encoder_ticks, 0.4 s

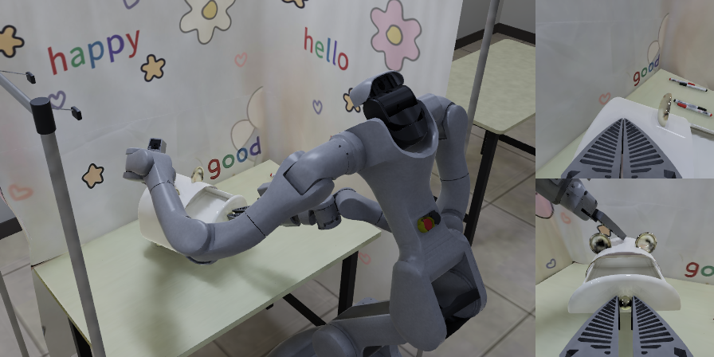R joints -75 -1 -56 -129 -6 -44 -36, 396 158 196, 86 28 -42, 31 -95 0, 20. L joints 30 55 8 -103 -27 51 -51, 620 242 250, 52 -55 -65, -73 -69 -1, 0. Camera -794 1015 1332, 63 -53 -56, -64 -77 0
1196,2032,1410,577,1981,1553,1640,20,2390,2679,2143,879,1737,2632,1470,0

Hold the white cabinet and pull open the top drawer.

1164,2000,1394,551,1973,1565,1630,5,2389,2679,2146,881,1738,2634,1471,0
